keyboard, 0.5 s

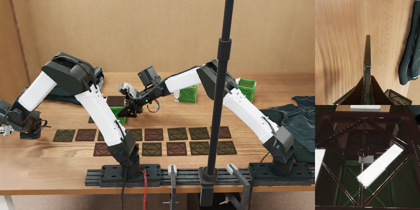R -153 818 1221, -85 53 0, -1 -1 100, 77. L -464 804 1088, -4 64 77, 1 -77 64, 6. Camera 862, 0 54 84, 100 0 0

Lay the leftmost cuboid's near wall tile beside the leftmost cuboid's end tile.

R> x9 L> x6
